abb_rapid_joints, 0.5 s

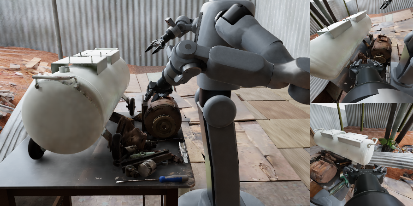R joints -142 48 112 122 54 -32 -49, 304 -462 343, 76 30 -58, 37 -93 1, 102. L joints 115 -40 -74 -133 -20 24 64, 311 216 253, 40 -64 -65, -91 -36 -20, 27. Camera 327 1257 572, -4 -95 -30, -100 4 0
T_ROB_R: MoveAbsJ [-142.4,47.5,111.9,121.5,54.5,-32.2,-48.9], vmax, fine, tool0;
T_ROB_R: g_MoveTo 101.8;
T_ROB_L: MoveAbsJ [114.5,-40.0,-74.2,-133.0,-19.9,24.3,63.8], vmax, fine, tool0;
T_ROB_L: g_MoveTo 26.9;

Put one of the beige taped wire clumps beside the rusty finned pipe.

T_ROB_L: MoveAbsJ [105.5,-23.8,-60.4,-134.7,-22.0,23.1,57.0], vmax, fine, tool0;
T_ROB_L: g_MoveTo 25.6;
